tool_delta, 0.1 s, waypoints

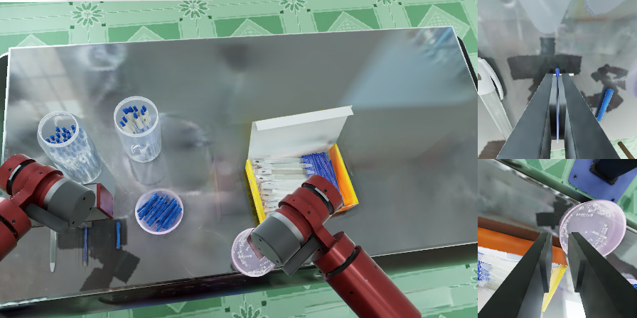R 168 819 168, -1 100 0, -85 -1 -52, 16. L -213 866 203, 11 99 1, 99 -11 11, 1. Camera 883, 10 92 37, 99 -11 0

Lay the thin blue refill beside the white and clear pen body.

R500502501500500500501 L499500500500500500499
